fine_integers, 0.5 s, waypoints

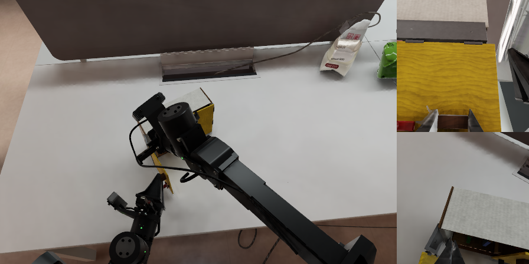R 496 87 205, 64 50 -59, 62 -79 0, 0. L 393 92 120, 96 -26 1, 0 2 100, 26. Camera 164 0 748, 51 -3 -86, -6 -100 0
49581,8660,20499,-24213,-8333,-12372,0,39293,9154,11985,13071,10183,9964,2575

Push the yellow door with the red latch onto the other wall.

49584,8664,20514,-24215,-8330,-12376,0,39495,8791,11914,13088,10183,9955,1388
